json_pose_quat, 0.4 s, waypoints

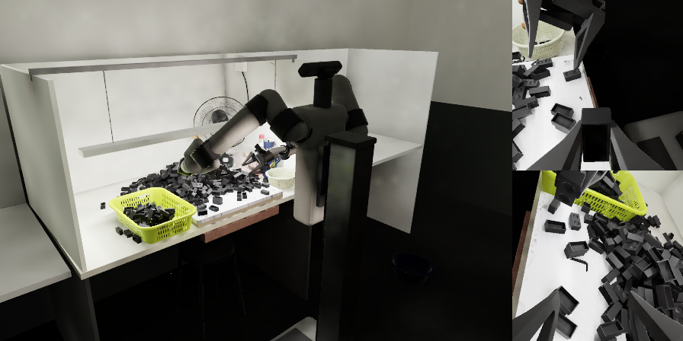R 462 -57 149, 32 84 -45, 87 -7 48, 57. L 437 68 163, -22 -89 -39, -97 24 0, 21. Camera -848 990 753, 72 -60 -34, -64 -77 0
{"right": {"position": [0.462, -0.057, 0.149], "rotation": [0.165, -0.536, -0.661, -0.499], "gripper": 0.057}, "left": {"position": [0.437, 0.068, 0.163], "rotation": [0.434, 0.514, -0.657, 0.341], "gripper": 0.021}}

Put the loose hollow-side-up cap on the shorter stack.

{"right": {"position": [0.473, -0.064, 0.111], "rotation": [0.160, -0.706, -0.561, -0.401], "gripper": 0.058}, "left": {"position": [0.457, 0.079, 0.142], "rotation": [0.299, 0.433, -0.806, 0.270], "gripper": 0.015}}
